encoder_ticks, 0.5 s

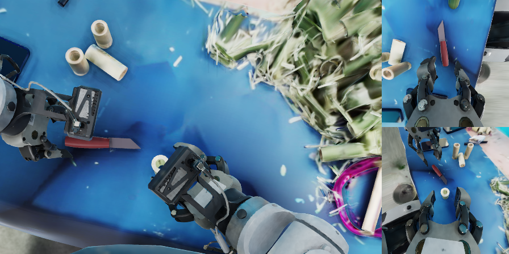R joints -93 -76 60 -114 -81 -30 39, 311 67 96, 39 78 -49, 90 -44 0, 49. L joints 37 -24 -13 -101 50 -44 -25, 329 230 49, 2 -47 -88, -100 -6 1, 41. Camera 190 8 995, 20 4 -98, 21 -98 0
989,1179,2729,749,1127,1707,2488,49,2467,1778,1895,894,2618,1550,1761,41

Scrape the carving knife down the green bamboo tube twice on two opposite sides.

956,1211,2770,626,1202,1700,2583,50,2424,1864,1868,839,2551,1493,1736,42
